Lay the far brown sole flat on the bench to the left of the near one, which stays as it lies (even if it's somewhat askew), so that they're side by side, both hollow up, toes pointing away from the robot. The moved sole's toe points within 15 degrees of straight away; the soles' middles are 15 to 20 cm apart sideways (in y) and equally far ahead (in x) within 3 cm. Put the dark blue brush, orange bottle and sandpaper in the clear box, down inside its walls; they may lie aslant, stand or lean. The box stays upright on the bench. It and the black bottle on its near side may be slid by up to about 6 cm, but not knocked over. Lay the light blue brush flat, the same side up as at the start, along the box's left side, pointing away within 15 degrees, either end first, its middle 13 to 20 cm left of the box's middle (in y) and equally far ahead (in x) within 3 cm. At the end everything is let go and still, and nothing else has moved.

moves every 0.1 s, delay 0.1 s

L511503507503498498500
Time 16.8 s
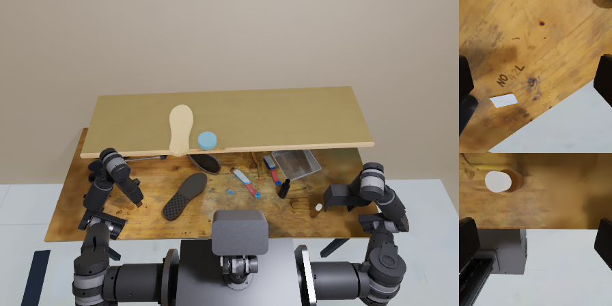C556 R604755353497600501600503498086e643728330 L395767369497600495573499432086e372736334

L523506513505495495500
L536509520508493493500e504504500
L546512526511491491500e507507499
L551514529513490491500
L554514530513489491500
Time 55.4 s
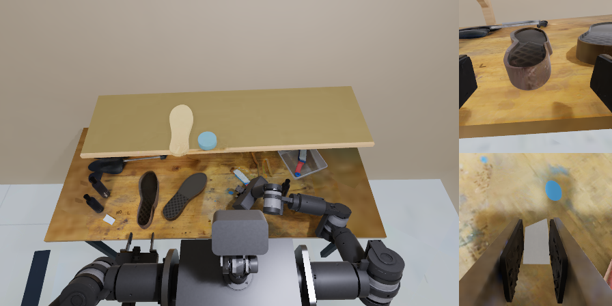C556 R509785382461587529560501580018e600737341 L406783338498513599600508501081e349742254

R545489542502512503490
R547488541503512503490
R547488540503511504490
R548487538503511504490
R549486537504511504490
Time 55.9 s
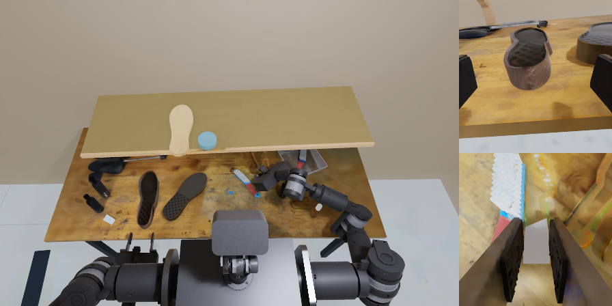C556 R534779404462583541575502566018e617736339 L406783338498513599600508501081e349742254

R549488537504510504490
R551490536504511503490
R552495535505511503490
R552500534506511502490
R543512529505510501490
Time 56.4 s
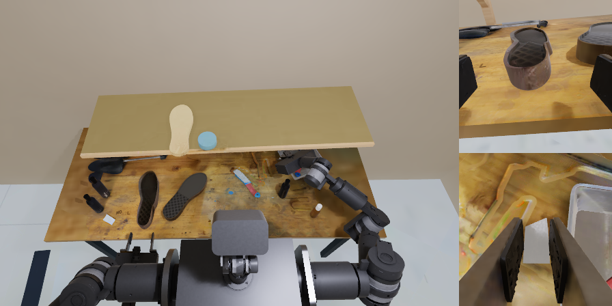C556 R560774424466576555587502550018e630735334 L406783338498513599600508501081e349742254

R533522523505509501490e512501490
R520529514504507501490e508503491
R511532508503504500490
R504526503501503500490
R500518501
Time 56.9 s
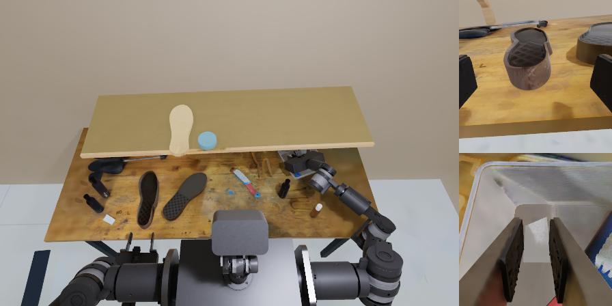C556 R574787433473571565593500537018e634738329 L406783338498513599600508501081e349742254

R499508501
hold
hold
hold
R500500500501500500514
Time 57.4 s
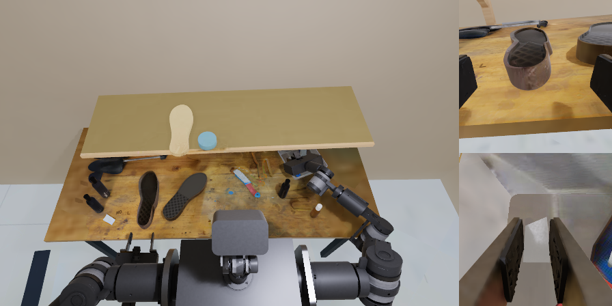C556 R574790433474571565593500537018e633739329 L406783338498513599600508501081e349742254

R500500500501500500514
R500500500500500500505
hold
hold
hold
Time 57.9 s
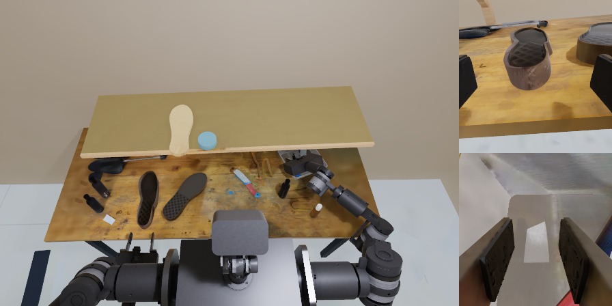C556 R574790434474571565593500537032e634739328 L406783338498513599600508501081e349742254

R504490492498503499500
R509479484496506498500
R516475472493509498500
R522476461490513498500
R524477454488515498505
R523477449487515498505
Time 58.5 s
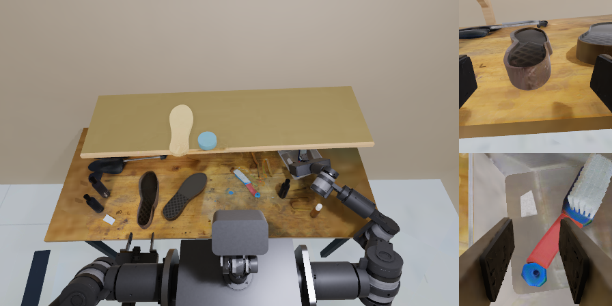C556 R581779419487580559598501520034e637736328 L406783338498513599600508501081e349742254

R519478446487515498527
R516479445487516499526
R511481443487517500506e486504509
R505481443488517500500e478509511
R502485445488515501500
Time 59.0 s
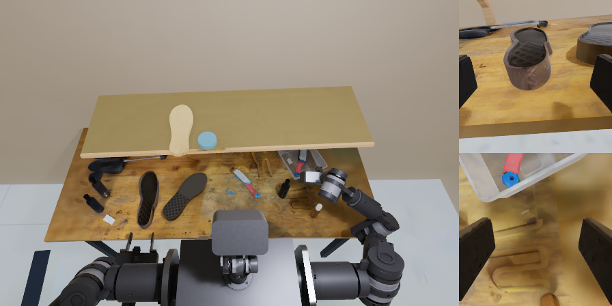C556 R591768388504592538599501486062e636734331 L406783338498513599600508501081e349742254

R502488449489513501500
R502495457491512502500
R502501464493510502500
R502505474495508502500
R501507483497506502500
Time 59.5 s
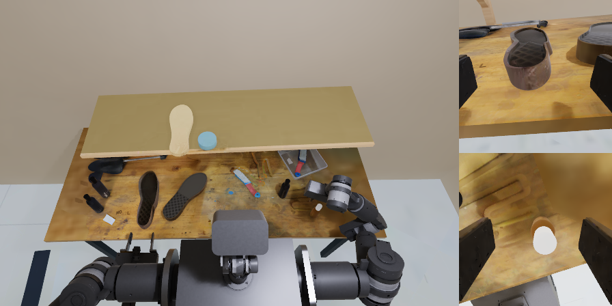C556 R592765365508598520593500463062e629738333 L406783338498513599600508501081e349742254

R500505491498503501500e509497497
R500502498e509494500
hold
hold
hold
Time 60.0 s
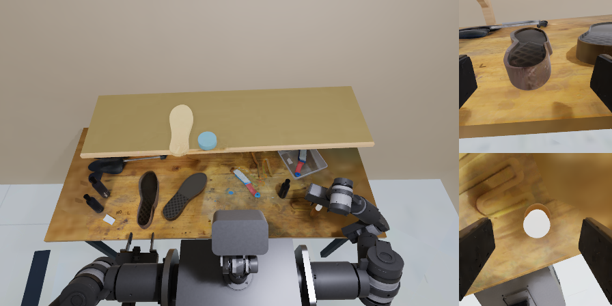C556 R592767361507598517591500459062e631739331 L406783338498513599600508501081e349742254

R500512501
R501524502
R501528502
R501528502
R501522501
R502515501
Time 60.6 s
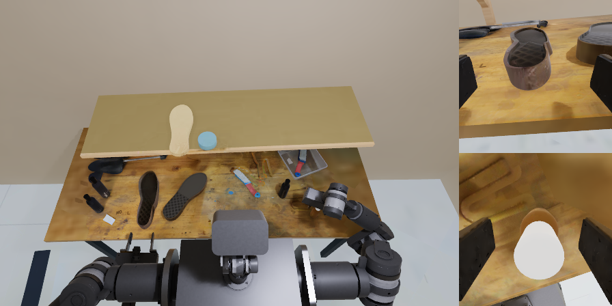C556 R592778362507598517591501460062e634743325 L406783338498513599600508501081e349742254

R501508501500500500460
R500502500500500500460
R500500500500500500462
R500500500500500500470
R500500500500500500471
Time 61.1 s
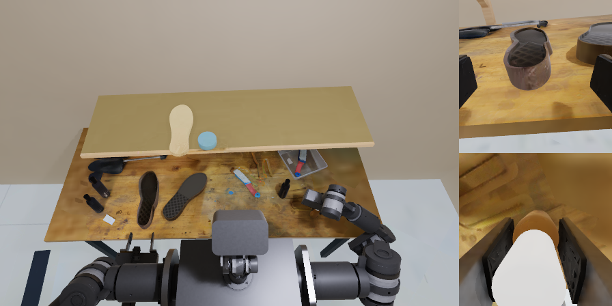C556 R592781363507598517591500460030e635743323 L406783338498513599600508501081e349742254

R500500500500500500471
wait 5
R500490510502497499490
R500481519505494499490
R499480534507492499490
R499481547508490498490
R500478553509489498490
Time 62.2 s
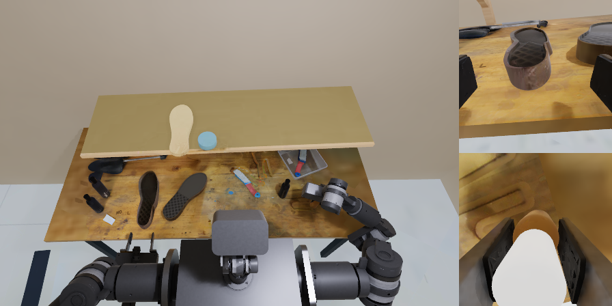C556 R592775374507597525595501470030e635739328 L406783338498513599600508501081e349742254

R500477555510489499490e494488514
R499478557510489500490e492491512
R497480557509489500490
R499491551507490500490
R501500545506492500490
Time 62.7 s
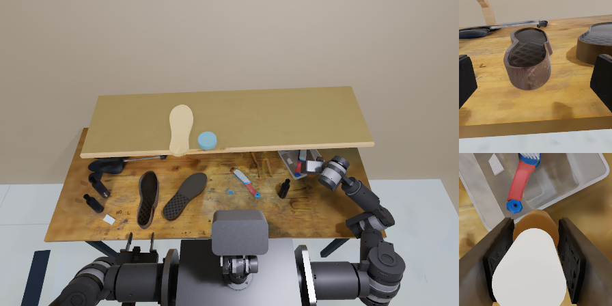C556 R591764404501591542600503492030e633732335 L406783338498513599600508501081e349742254

R507515533503492500490e497506498
R513527522500492499490e499512493
R513529511497494499490
R512527505496495499490
R509520502496496498490
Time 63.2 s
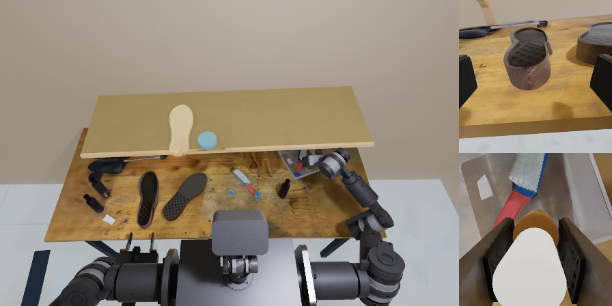C556 R596774417496590543600501507030e633734334 L406783338498513599600508501081e349742254

R507513500496497498490
R503506501497498499490
hold
hold
hold
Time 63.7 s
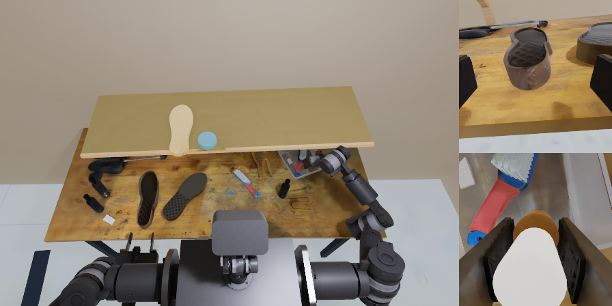C556 R599779418496592539599499511030e632733334 L406783338498513599600508501081e349742254

hold
R501500500500500500514
R500500500500500500514
R500500499500500500507
R500500500
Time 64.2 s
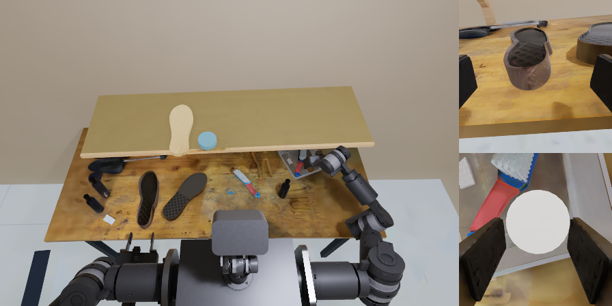C556 R599779418496592539599499511045e633733334 L406783338498513599600508501081e349742254

hold
hold
R501491489501499501500
R503481478501498501500
R490482475500495501500
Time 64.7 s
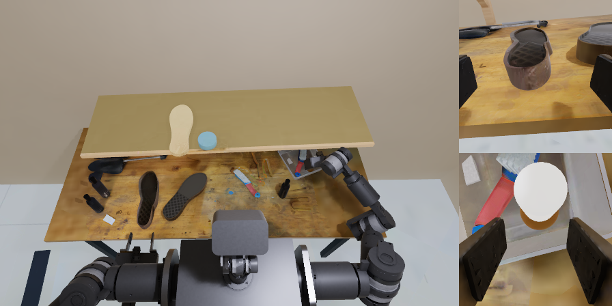C556 R599776415495592539599500512044e634734333 L406783338498513599600508501081e349742254

R474485474501493501500
R457488484501491502500
R445490494501489502500
R439494503502489501509
R438498508502489501509
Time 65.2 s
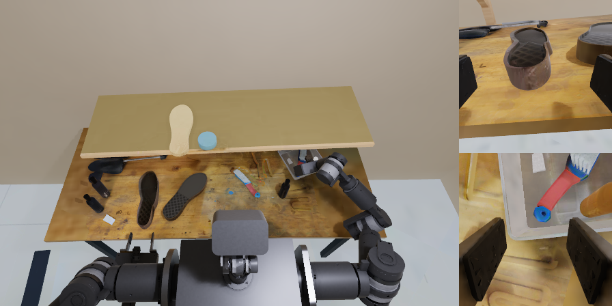C556 R578769406486591539596502528047e630734335 L406783338498513599600508501081e349742254

R436503505504488502507
R437508502505489502505e465511506
R439514495505488502500e468515500
R440517490506488502500
R445517489506489502500
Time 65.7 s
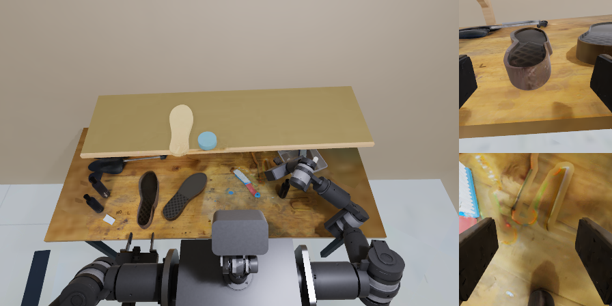C556 R545774407475587542588502548057e613738340 L406783338498513599600508501081e349742254

R449517489506489503500
R459516492506491503500
R465515494504492502500
R477513498503494501500e496500500
R484511500502496502500e501498501
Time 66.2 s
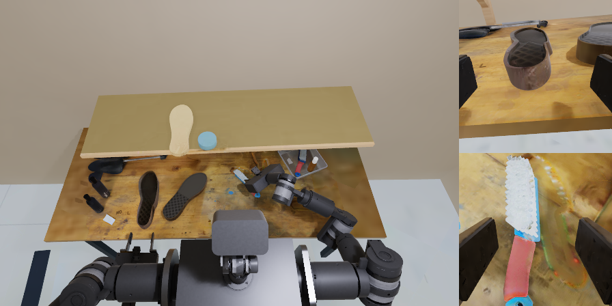C556 R521782402463581545577500563057e605744337 L406783338498513599600508501081e349742254

R493506501
hold
hold
hold
R494511506
R488522512501499499500
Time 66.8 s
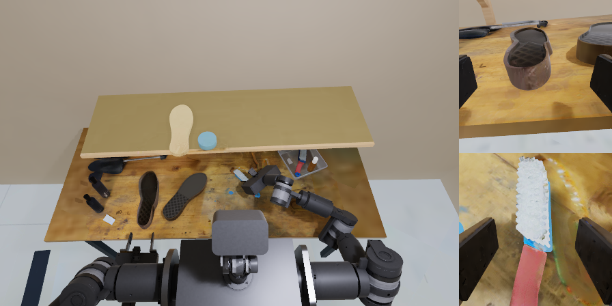C556 R518785403461580545576500565057e605743337 L406783338498513599600508501081e349742254

R489520511
R492515508e495494505
R496508504500500500460e500494505
R499501502500500500460
R500500501500500500467
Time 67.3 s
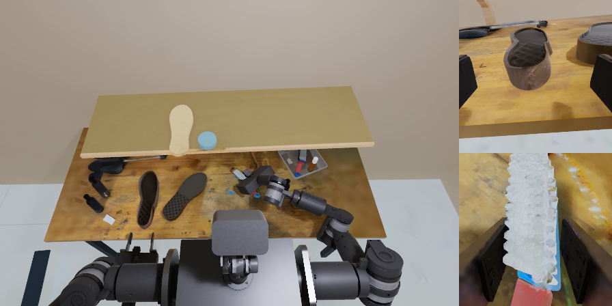C556 R514793407461580545575500566033e602742338 L406783338498513599600508501081e349742254

R500500500500500500469
R500500500500500500469
R500500500500500500469
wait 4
R509491507500505500490
R518482515500511500490
R532487527500517500490
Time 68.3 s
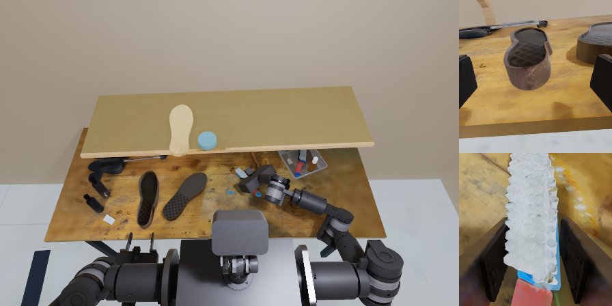C556 R517791409464580547579500561032e602741339 L406783338498513599600508501081e349742254

R543494535500520500490
R545499536500521500490
R542502535500520500490
R535505529500516500490
R528506523500514500490e493502500
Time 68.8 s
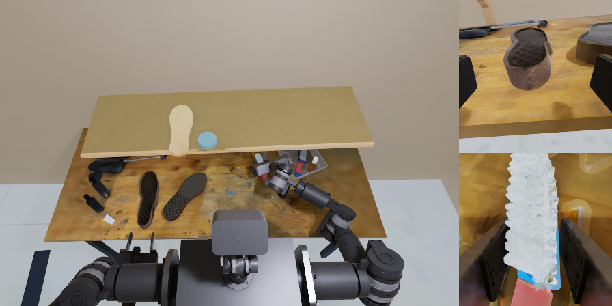C556 R539789427483580557596500529032e603739340 L406783338498513599600508501081e349742254

R518507515500510500490e491504498
R509509508500506500490
R504505504
hold
hold
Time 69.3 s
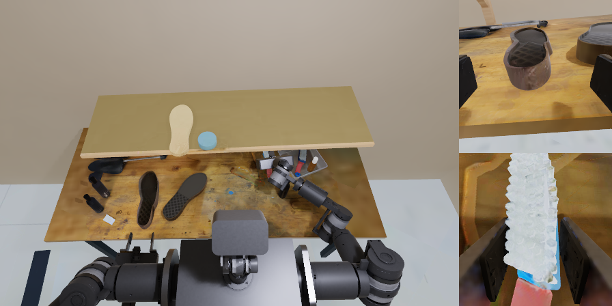C556 R546792434491580559599500515032e600739340 L406783338498513599600508501081e349742254

hold
R500500499500500500516
R500500500500500500516
R500500500500500500509
hold
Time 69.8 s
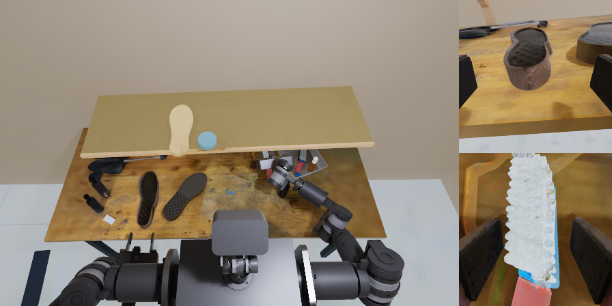C556 R546792434491580559599500515049e600739340 L406783338498513599600508501081e349742254

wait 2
R501488499501500500500
R501476498502500499500
R500470494502500499500
R497467488502500499500
R502477480500500499500
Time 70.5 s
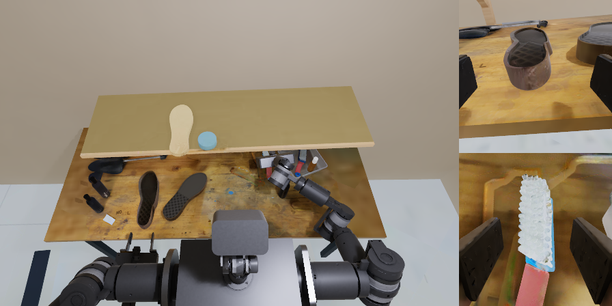C556 R545782431492579561599499515049e602738341 L406783338498513599600508501081e349742254

R507488473498500500500e507511492
R508497473498500501500e507515489
R505502476498500502500
R503502487
R501501498
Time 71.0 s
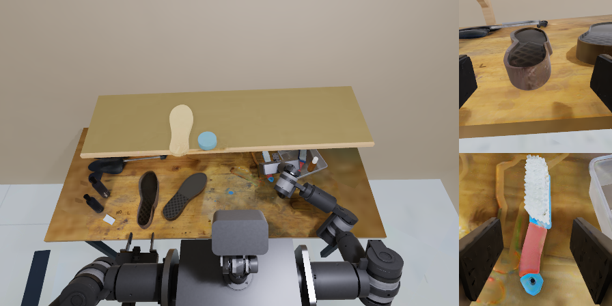C556 R548777419491580559599500516049e605742338 L406783338498513599600508501081e349742254

hold
hold
hold
hold
hold
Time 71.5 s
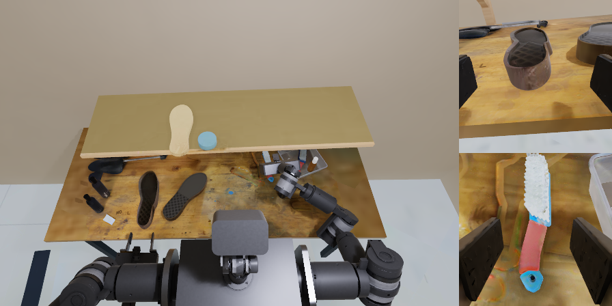C556 R548777418490580559599500516049e606742338 L406783338498513599600508501081e349742254

hold
hold
hold
hold
hold
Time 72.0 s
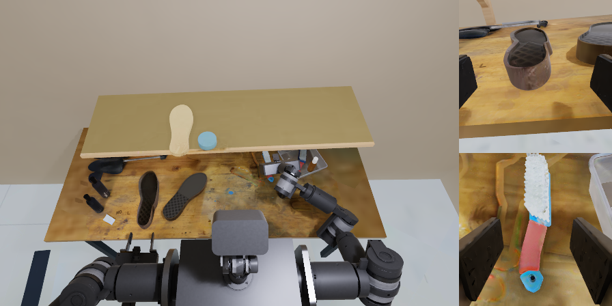C556 R548777418490580559599500516049e606742338 L406783338498513599600508501081e349742254

hold
hold
hold
hold
hold
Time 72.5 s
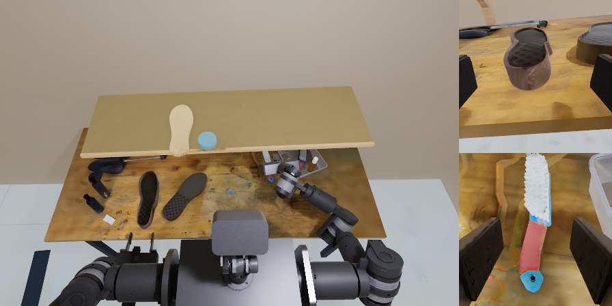C556 R548777418490580559599500516049e606742338 L406783338498513599600508501081e349742254

done
